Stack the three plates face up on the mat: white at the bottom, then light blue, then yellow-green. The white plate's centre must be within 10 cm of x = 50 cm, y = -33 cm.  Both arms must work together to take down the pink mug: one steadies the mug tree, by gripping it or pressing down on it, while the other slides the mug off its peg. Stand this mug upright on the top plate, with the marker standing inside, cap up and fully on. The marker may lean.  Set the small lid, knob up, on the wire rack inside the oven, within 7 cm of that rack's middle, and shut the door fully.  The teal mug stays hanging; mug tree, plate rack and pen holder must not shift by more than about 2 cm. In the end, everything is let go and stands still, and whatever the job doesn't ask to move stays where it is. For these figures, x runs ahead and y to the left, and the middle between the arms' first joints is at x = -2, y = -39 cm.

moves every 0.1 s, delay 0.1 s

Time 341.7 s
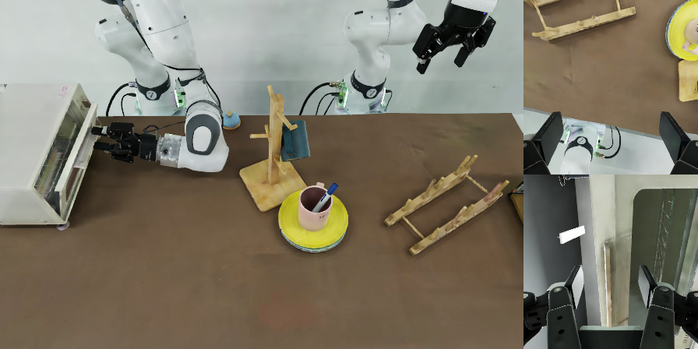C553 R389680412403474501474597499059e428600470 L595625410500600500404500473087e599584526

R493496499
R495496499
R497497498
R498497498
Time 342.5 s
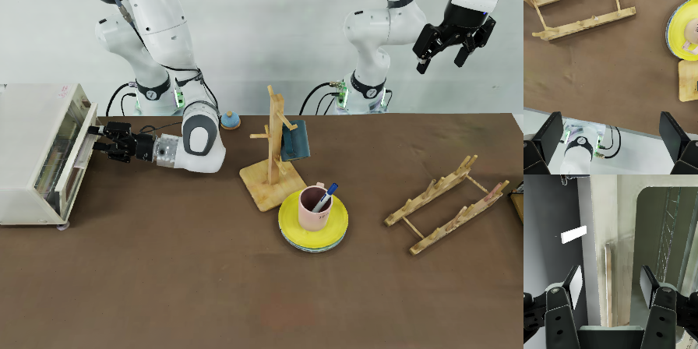C553 R387680412404473501473596500060e428600470 L595625410500600500404500473087e599584526

R502498504500499492500
R504496508500500484500
R505494512500500478500
R506493517500501473500
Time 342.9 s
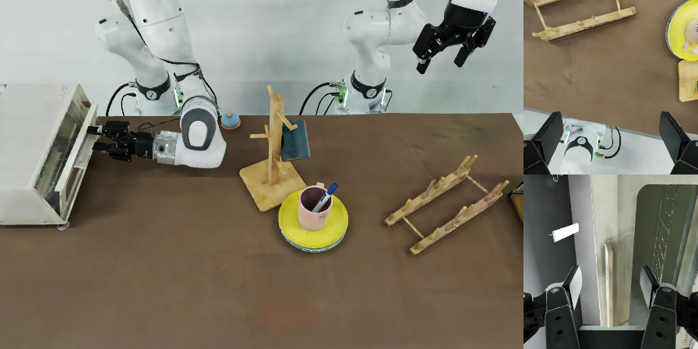C553 R387680411402481499481598500060e425597475 L595625410500600500404500473087e599584526

R506492521499502471500
R505492522499502471505
R504494522499502471505
R502496521500502471500
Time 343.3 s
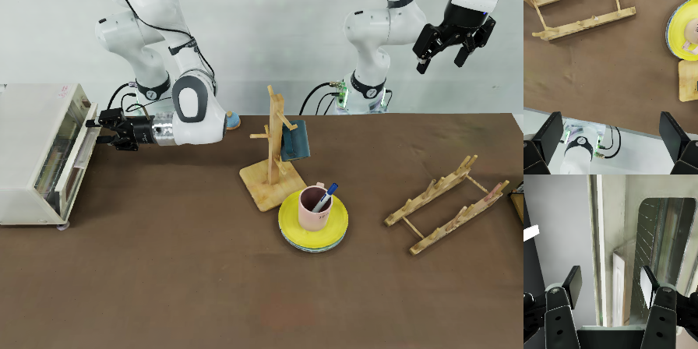C553 R388677414400508499508600501063e417588490 L595625410500600500404500473087e599584526

R501498520500502471500
R499498518500502471500
R497499517500503471500
R496499516500503470500
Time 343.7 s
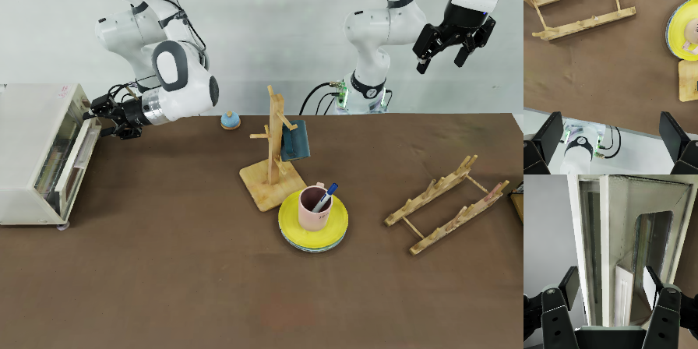C553 R388676418406535498535594501065e408583508 L595625410500600500404500473087e599584526

R496499516500503470500
R496502514500503470493
R495504514499502470493
R493512511499502471487
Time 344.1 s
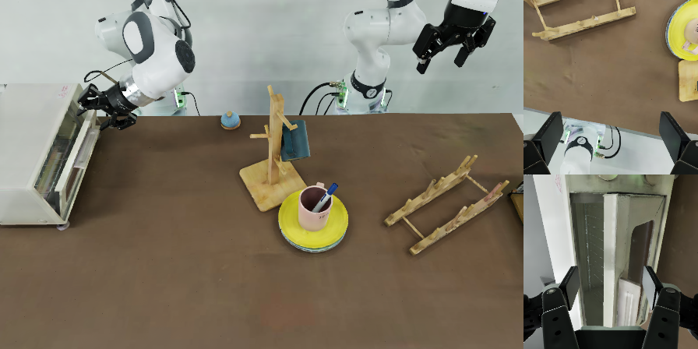C553 R386676422420559499559580502061e400583523 L595625410500600500404500473087e599584526

R491518509500503471493
R503522507500503478488
R515523504500503485494
R532523503500503495492
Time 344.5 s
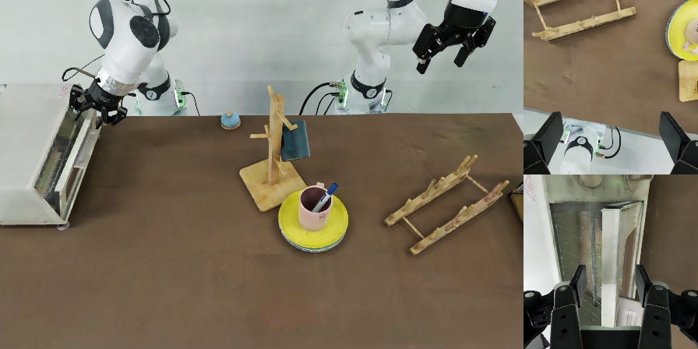C553 R383680424437577498577563502048e393586533 L595625410500600500404500473087e599584526

R543522501501503501500
R538517500501504503500
R539523497501505506500
R537529497501506509500
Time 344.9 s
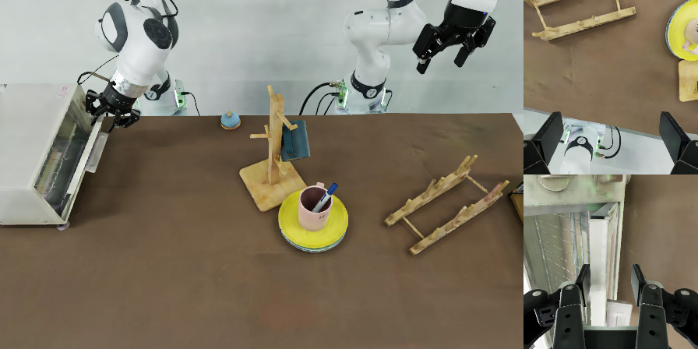C553 R390685425438578496578562503043e394585533 L595625410500600500404500473087e599584526

R530525496502507507500
R530531495502506509500
R529534494502506511500
R524526492501506509500
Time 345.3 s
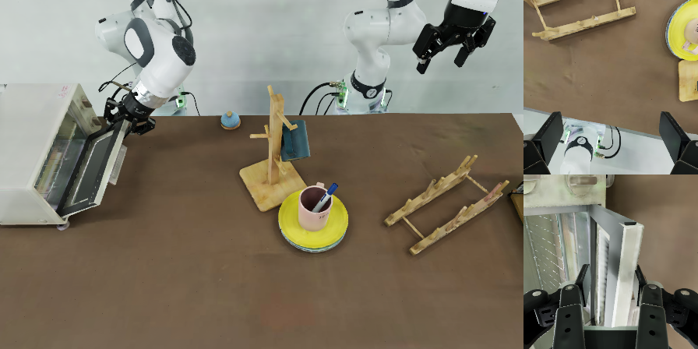C553 R399693426432573496573568503043e399583523 L595625410500600500404500473087e599584526

R523529491501506510500
R519528489500505511500
R517528488499505511500
R515521488499504509500
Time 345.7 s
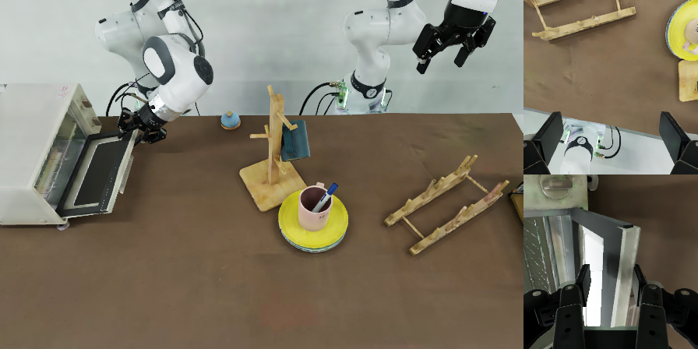C553 R403701427427568498568573502043e405583513 L595625410500600500404500473087e599584526

R513519489499504508500
R511516489499504508500
R510514489499504508500
R510513490499504507500
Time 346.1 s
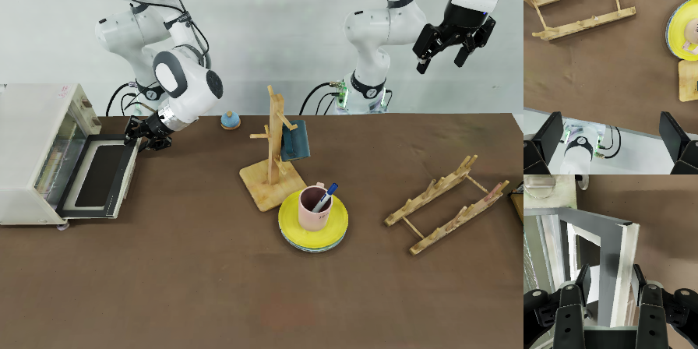C553 R405707427423564498564577503043e410583505 L595625410500600500404500473087e599584526

R509512490499504507500
R509511491499504507500
R508511492499504507500
R509511493499504507500
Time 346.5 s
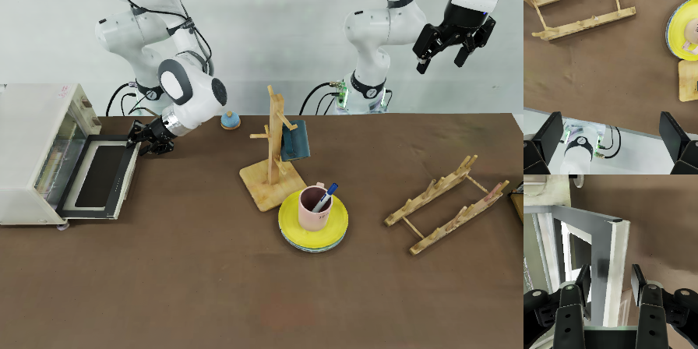C553 R406711426421561498561579503043e412584501 L595625410500600500404500473087e599584526

R508510493499504506500
R508507493499504506500
R507505492498504505500
R507505492498504504500
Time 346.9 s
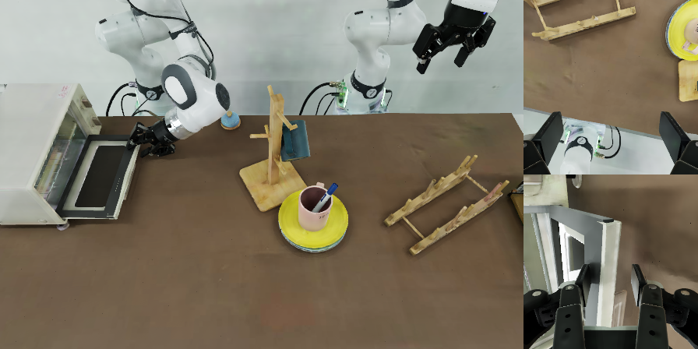C553 R406712426420559499559580503043e414585498 L595625410500600500404500473087e599584526

R507505493498504504500
R507505493499503503500
R507504493499503503500
R507504493499503503500
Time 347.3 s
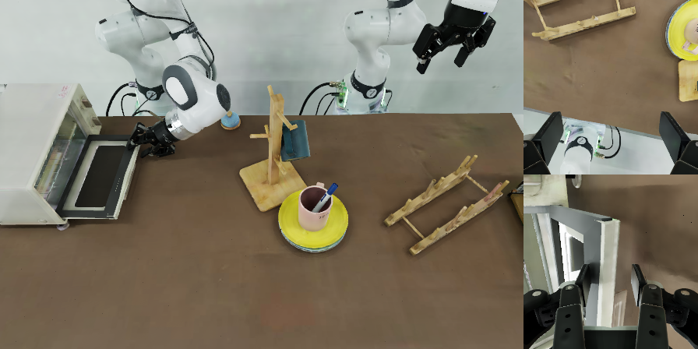C553 R406712426419559499559581501043e414585497 L595625410500600500404500473087e599584526

R505505495500502503500
R503505498
R501504500
R502504500
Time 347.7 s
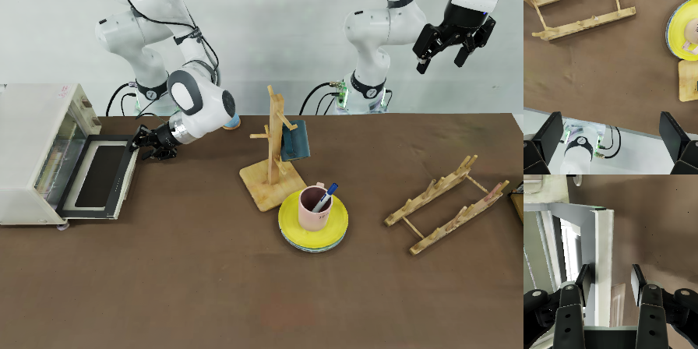C553 R407712424417556500556583499043e417587493 L595625410500600500404500473087e599584526

R502504500
R502504500
R502504500
R502504500
R502504500
R502504500
R502504500
R502504500
R508500500
R514496500
R526489503498500497500
R537483506496500496500
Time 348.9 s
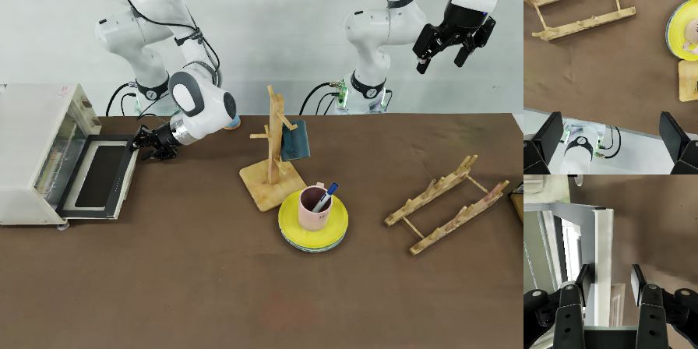C553 R408712424417555500555583499043e417587493 L595625410500600500404500473087e599584526

R542481515490501495508
R539479523486502496508
R533479532481502495514
R529479537478503494507
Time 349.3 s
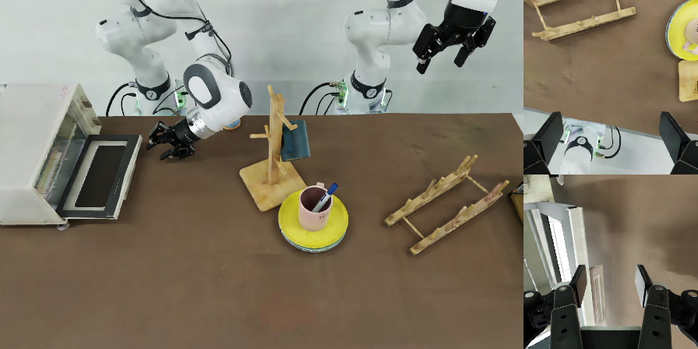C553 R422711425420560493560580492051e419587495 L595625410500600500404500473087e599584526

R526480541476503494511
R525482543476502493506
R514484535482502495505
R514486534482502495505
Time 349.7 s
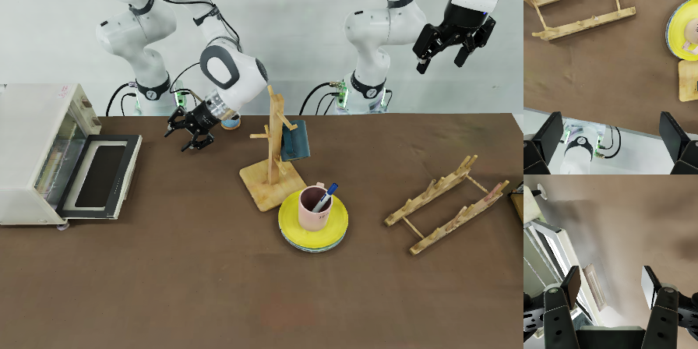C553 R435709433424562480565572475063e418585502 L595625410500600500404500473087e599584526

R515487532482503494505
R512488528484503495500
R515488530483502495505
R518488531481502495500
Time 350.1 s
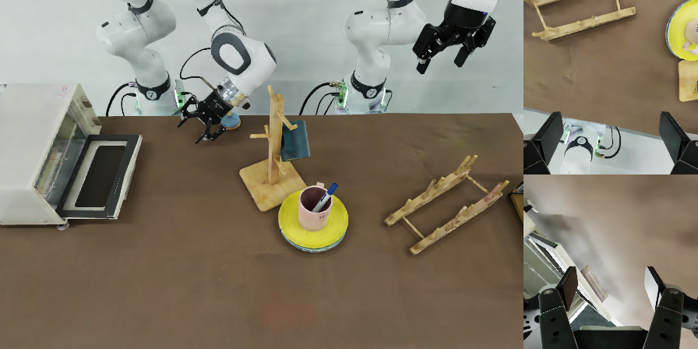C553 R444709440428562470569563463068e418584507 L595625410500600500404500473087e599584526

R513488527484503496500
R515488529482503496500
R516488529481503496500
R511488524483503498500
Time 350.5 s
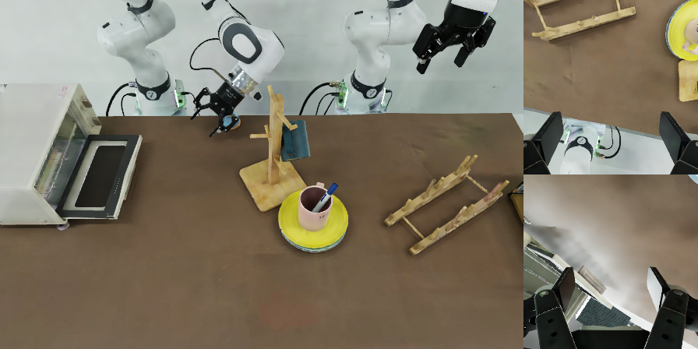C553 R454709447432562460573550454072e419584510 L595625410500600500404500473087e599584526

R514489525482503498509
R518490524480504498509
R514491518483504499508
R519492518481503499500
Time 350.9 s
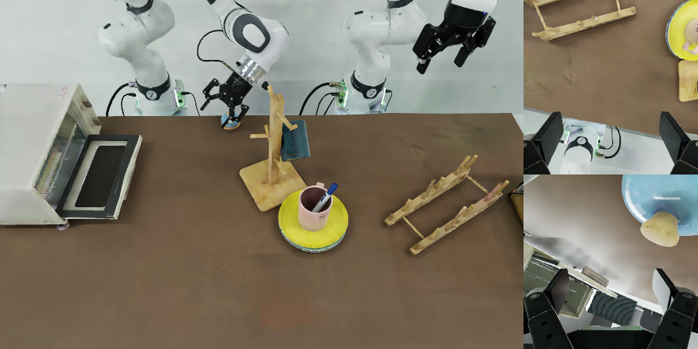C553 R461708456436559451575537445081e421585511 L595625410500600500404500473087e599584526

R521493516479503498500
R516493511482503499500
R515494511482502500505
R513493508482502500505
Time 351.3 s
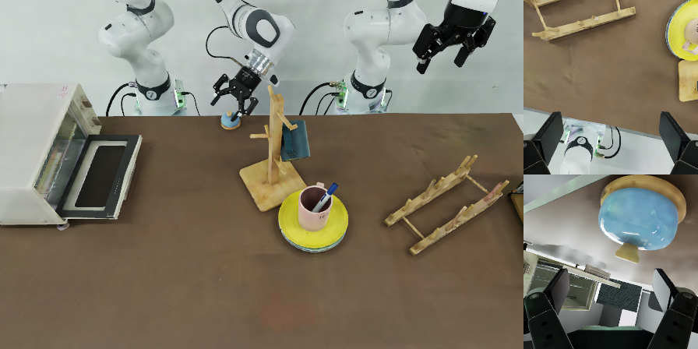C553 R468709462438554443576524439081e427586509 L595625410500600500404500473087e599584526

R513492507482502500505
R509491505485502500500
R507491504487502500500
R505489502487501501500
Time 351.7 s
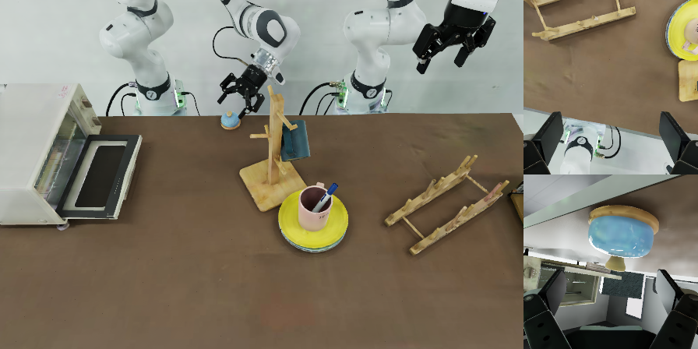C553 R473710465439549438576514436086e433589507 L595625410500600500404500473087e599584526

R504488501488501501500
R504488501488501501500
R504488502488501501500
R503488501488501501500
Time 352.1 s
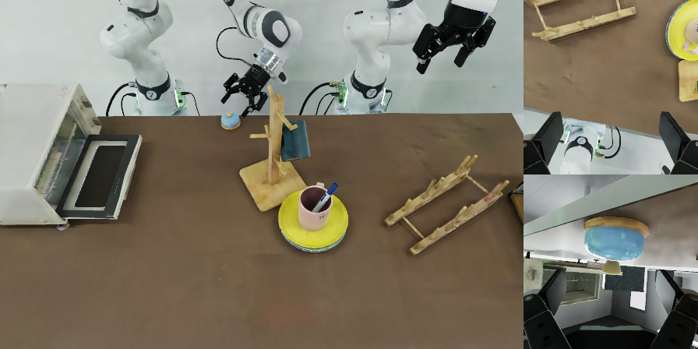C553 R475711467439546435575508435086e437591505 L595625410500600500404500473087e599584526

R503488501488501501500
R501488499491501502500
R499487497492500502500
R498486495494500502500
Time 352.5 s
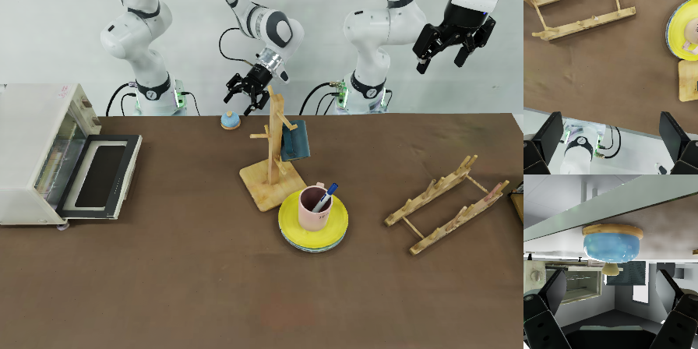C553 R477712469439543433575502434086e441593504 L595625410500600500404500473087e599584526

R496485495494500502500
R496484495494500503500
R496485495494500503500
R497487496495500502500
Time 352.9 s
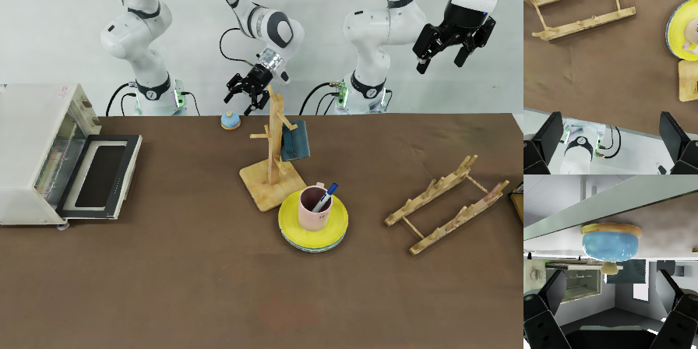C553 R477711469439541432575501434086e441593504 L595625410500600500404500473087e599584526

R498492498497500501500
R498495499
R499498499
hold
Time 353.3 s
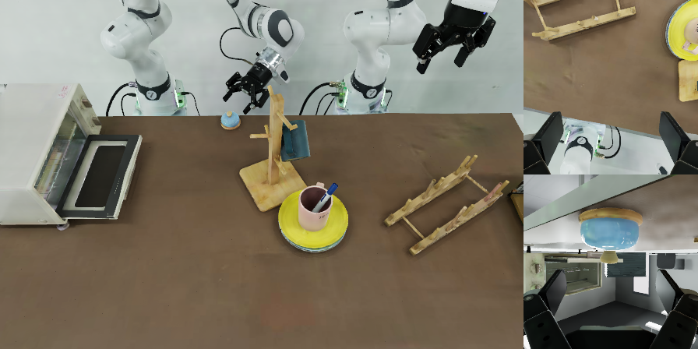C553 R477708468438538431575500434086e442593504 L595625410500600500404500473087e599584526

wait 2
R498504498
R496508497
R493518493
R489528490
R487535489
R486537490
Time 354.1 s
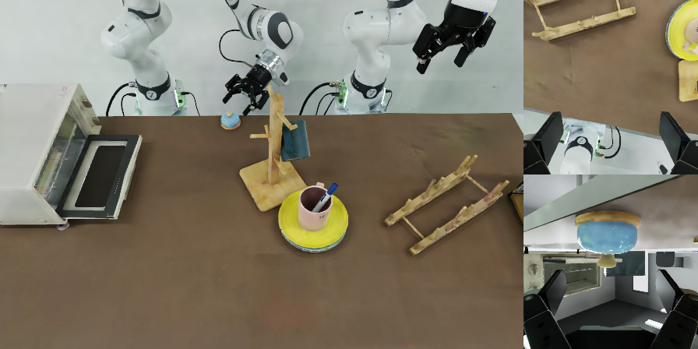C553 R476711466439537430575499434086e443594503 L595625410500600500404500473087e599584526

R489529493
R492520496
R495512497
R496508498
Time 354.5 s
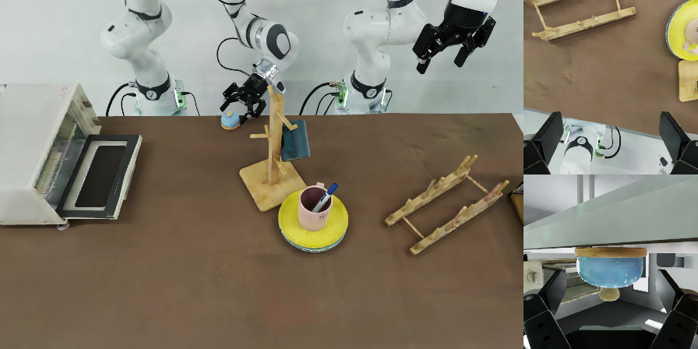C553 R474717465438536430575500434086e446596500 L595625410500600500404500473087e599584526

R496506498
R496504498
R497502498
hold
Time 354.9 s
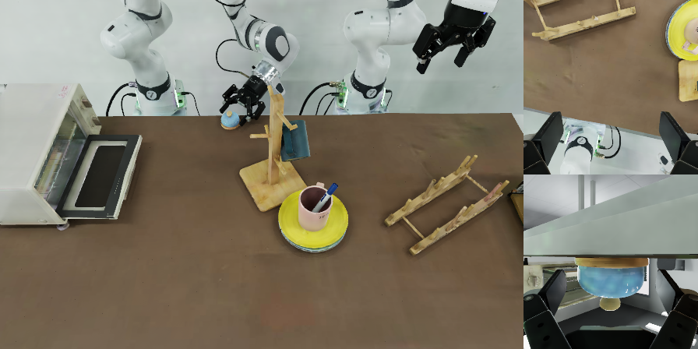C553 R473719465438537431575500434086e446596500 L595625410500600500404500473087e599584526

R500499500500500500460
R500498500500500500460
R500498500500500500460
R500498500500500500460
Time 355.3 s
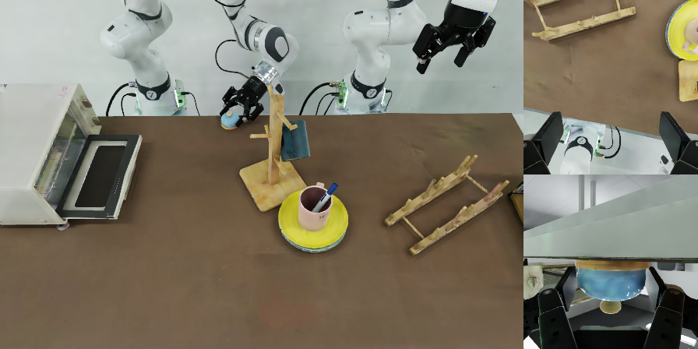C553 R473719464438538431575500434065e446596500 L595625410500600500404500473087e599584526

R500499501500500500460
R500499501500500500460
R500499501500500500460
hold
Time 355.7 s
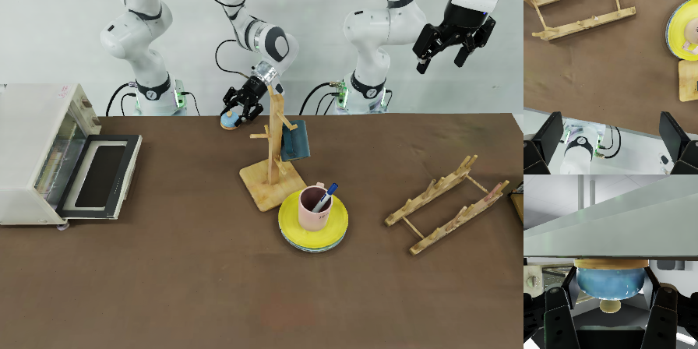C553 R473719464438537431575500434061e446596500 L595625410500600500404500473087e599584526

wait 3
R500492501
R500485501
R500470501
R499455501
R498459502
R495467503
R493480503
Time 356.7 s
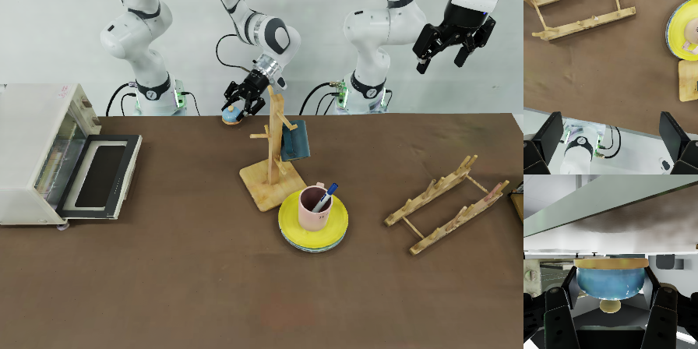C553 R475711464440538430575499434061e442593503 L595625410500600500404500473087e599584526

R492489503
R493494503501502503490
R494495503502502503490
R496494502
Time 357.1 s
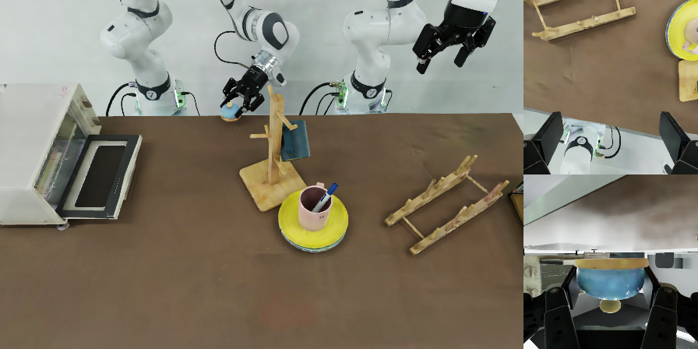C553 R474709464440538430575499434061e439591505 L595625410500600500404500473087e599584526

R498495501
R500495500
R501497500
R502498500
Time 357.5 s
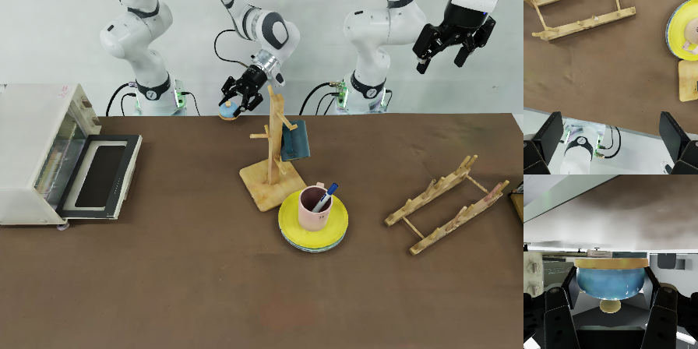C553 R473708464438538431575501433061e438591505 L595625410500600500404500473087e599584526

hold
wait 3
R489498493500503500490
R477495485500506500490
R466493477499509500490
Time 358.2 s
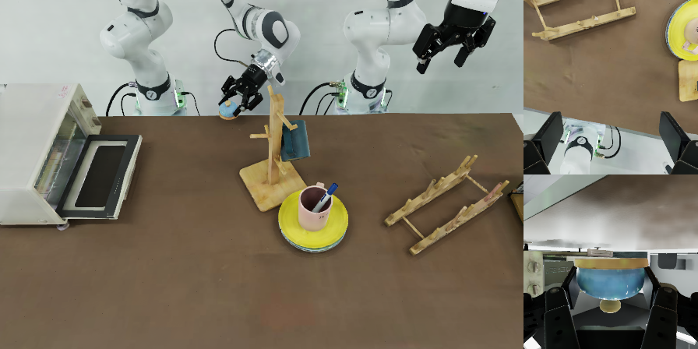C553 R472707464437538432574501433061e437591505 L595625410500600500404500473087e599584526

R458491471499510500490
R454491470500510499490
R465494479500507499490
R466495480500507498490
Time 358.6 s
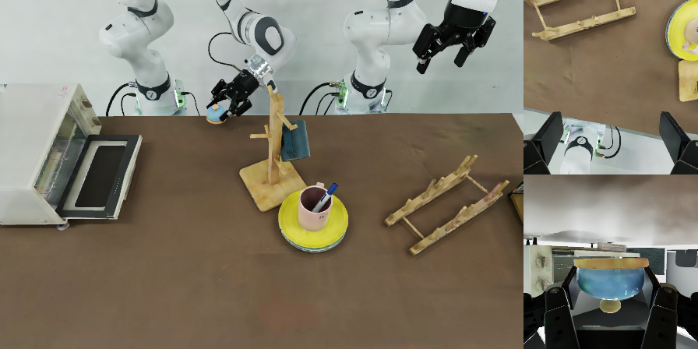C553 R462704456429536439566501425061e433589505 L595625410500600500404500473087e599584526

R465495480500507498490
R461495476501508498490
R468498480501506498490
R467497479501507498490
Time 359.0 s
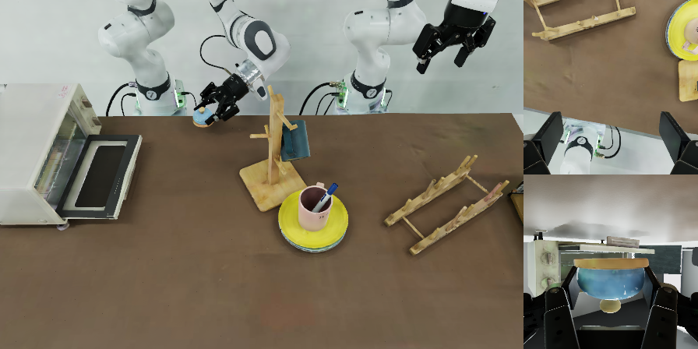C553 R452701450424535445559501419061e428587506 L595625410500600500404500473087e599584526

R466496478500507498490
R462495475500508498490
R470497479500505498490
R469496477500505498490
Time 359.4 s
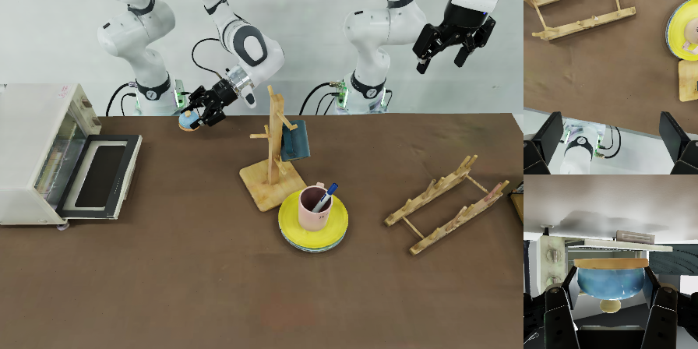C553 R442699444419535453550501414061e424586506 L595625410500600500404500473087e599584526

R468495474499505498490
R463493470499505499490
R470495474499503499490
R469495473499504499490
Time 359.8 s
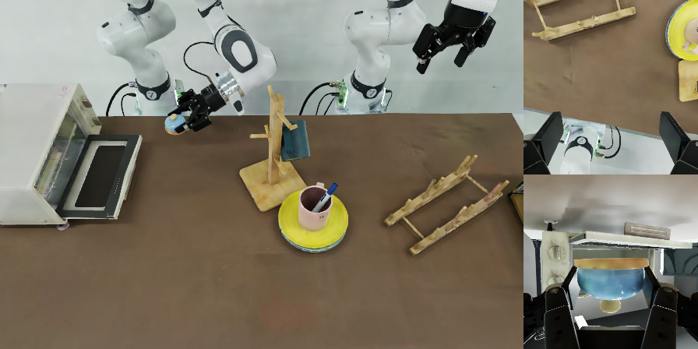C553 R434697439416536460543501410061e421585507 L595625410500600500404500473087e599584526

R468495473499504499490
R464493469499505499490
R471496474499503499490
R469495473499504499490
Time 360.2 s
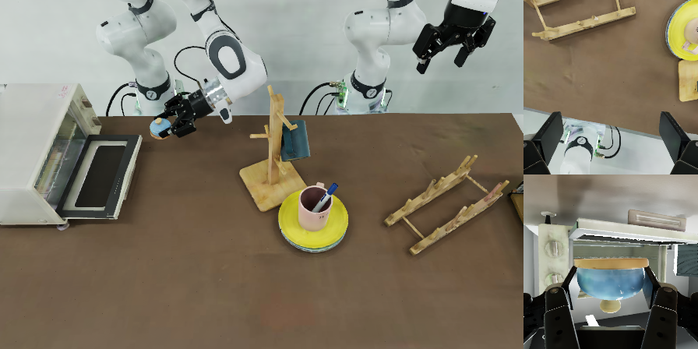C553 R423694432412536469534501406061e418584506 L595625410500600500404500473087e599584526

R468495472498504499490
R464493469498505499490
R472495473499503499490
R472494472499504499490
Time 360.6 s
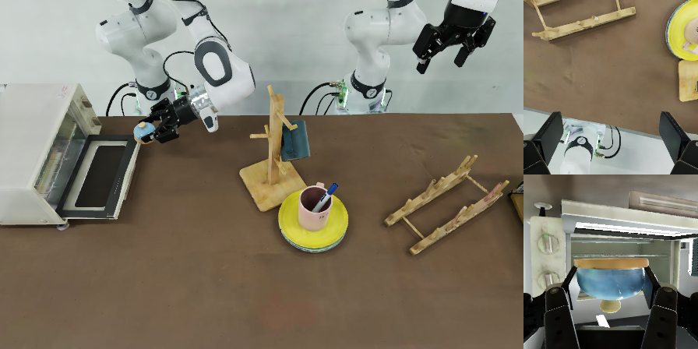C553 R413692426410536476526501404061e415584505 L595625410500600500404500473087e599584526

R471493469499505499490
R467492466498506499490
R474495470498504499490
R472496469499505500490
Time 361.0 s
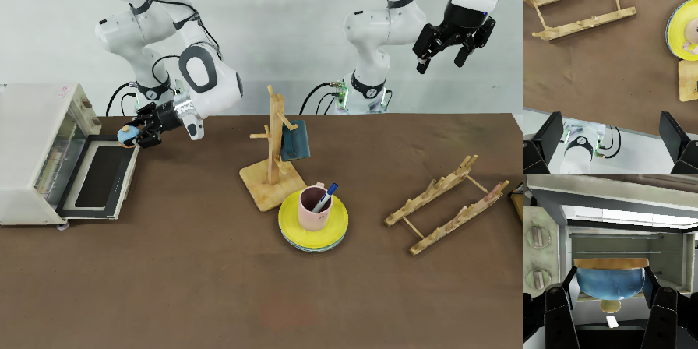C553 R404690421408536483518500402061e413584504 L595625410500600500404500473087e599584526

R471496468499505500490
R466496464499507501490
R473499468499505501490
R471502467499505501490
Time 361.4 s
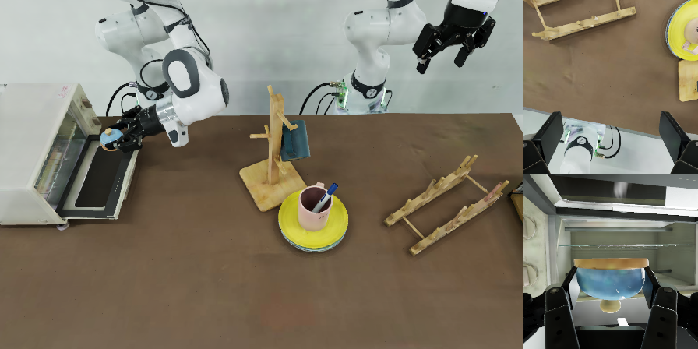C553 R396686416408537489511499401061e412584503 L595625410500600500404500473087e599584526

R469504466500505501490
R467505464500506502490
R460506465500505502490
R457508467500505502490
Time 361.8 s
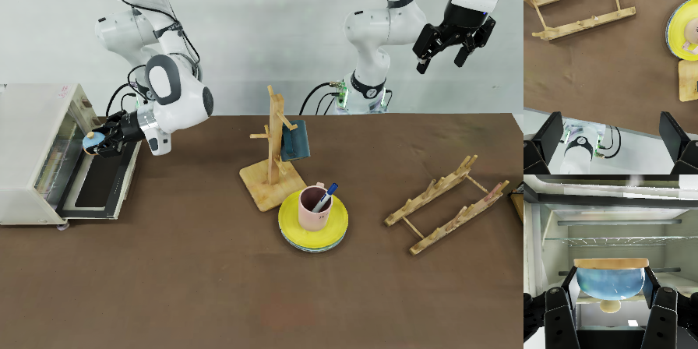C553 R387684411408538497503499400061e411584500 L595625410500600500404500473087e599584526

R465510472500502502490
R464512478
R462513482
R457514485500498502490
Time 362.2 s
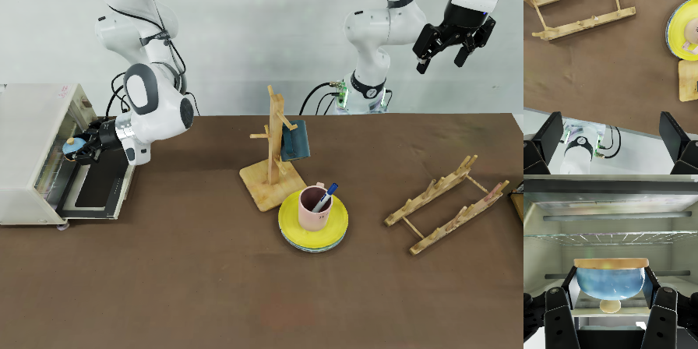C553 R374684406408538502497498400061e409585496 L595625410500600500404500473087e599584526

R452516488500498502490
R452517491500497502490
R456516492500497502490
R469514493501497502490
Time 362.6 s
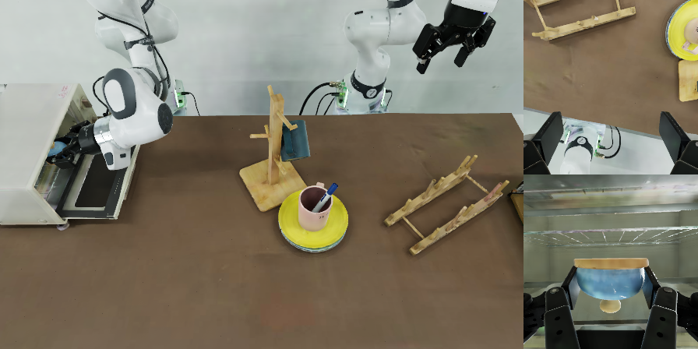C553 R361686404407538503496498400061e407585495 L595625410500600500404500473087e599584526

R475512493501497502490
R479511492501496502490
R480511491500496502490
R482511492500496502490
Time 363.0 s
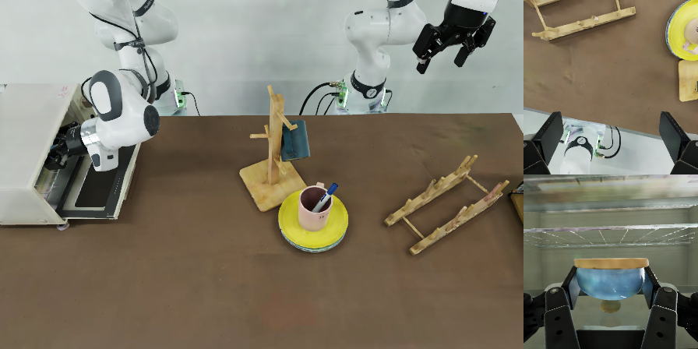C553 R354687404407538503496498400061e405585494 L595625410500600500404500473087e599584526

R484512493500497501490
R486512493500497501490
R486512493501496502490
R486512493501496502490
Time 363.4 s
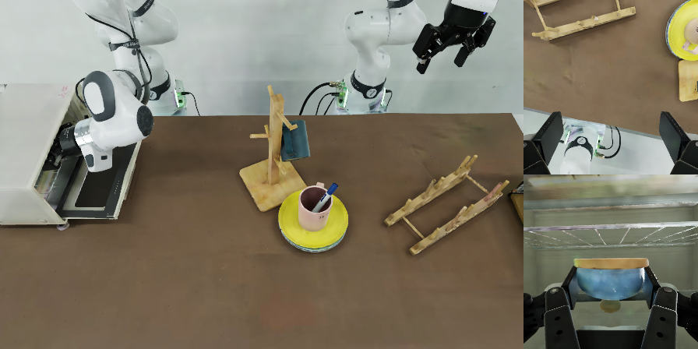C553 R350687404408538503495498400061e405585494 L595625410500600500404500473087e599584526

R488515493501496502490
R490517493501497501490
R493516492500497502490
R494514492500497502490
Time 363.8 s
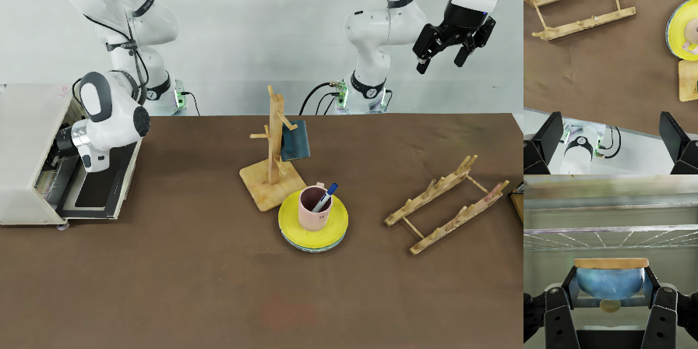C553 R348688404407538503496498400061e404585494 L595625410500600500404500473087e599584526

R495512492500497502490
R495511491500497502490
R495511491499497502490
R495511491499497502490
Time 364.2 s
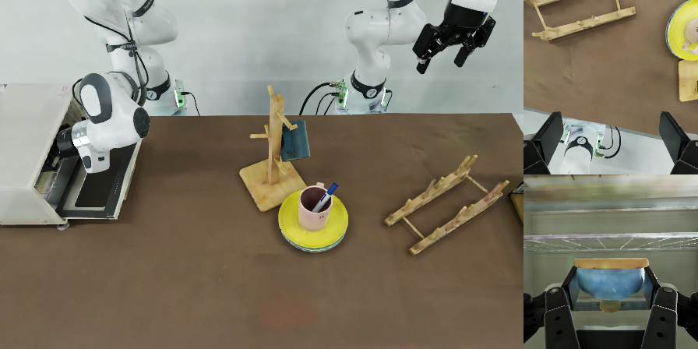C553 R348689404407538503496499400061e404585493 L595625410500600500404500473087e599584526

R495510493
R497508496
R499504497500499501527
R501502498499500500527
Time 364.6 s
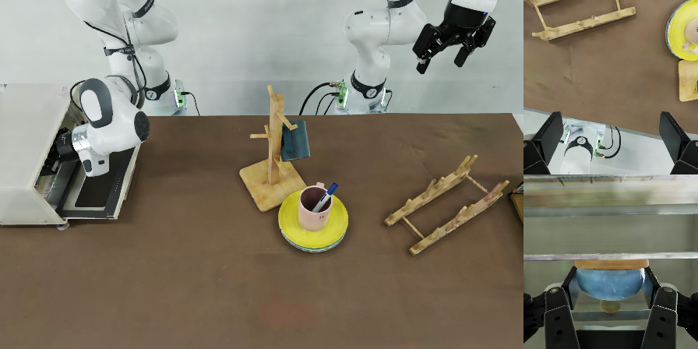C553 R346691403407536501499499400061e405586491 L595625410500600500404500473087e599584526

R501502499499500499527
R501501499500500500519
R501499499500500500507
R501497499
